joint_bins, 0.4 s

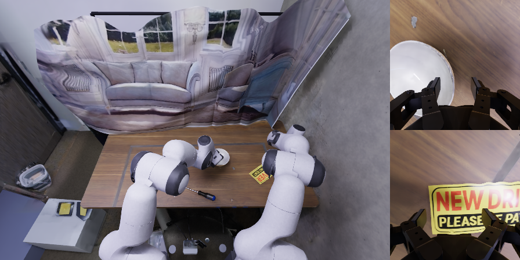R joints -19 43 -12 -94 11 133 67, 586 -579 47, -4 3 -100, -53 85 5, 85. L joints -23 33 -9 -115 -3 163 68, 565 -105 70, 18 -22 -96, -61 74 -28, 47. Camera -112 29 1153, 67 -1 -74, -2 -100 0

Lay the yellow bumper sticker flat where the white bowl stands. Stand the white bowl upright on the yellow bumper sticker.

127 133 129 130 128 131 127 255 128 129 128 128 128 129 128 142
